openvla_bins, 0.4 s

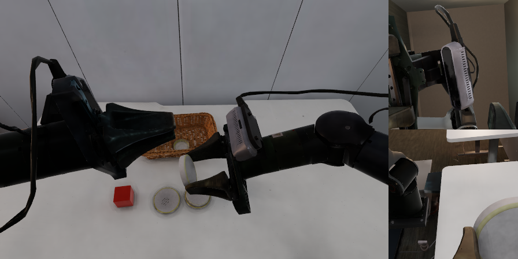R 0 71 371, -93 27 26, 0 -71 71, 59. L -38 -3 254, 97 -20 12, -3 -60 -80, 13. Camera 688, 0 -64 -77

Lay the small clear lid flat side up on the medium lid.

124 143 161 123 151 99 122 128 128 128 127 128 127 37
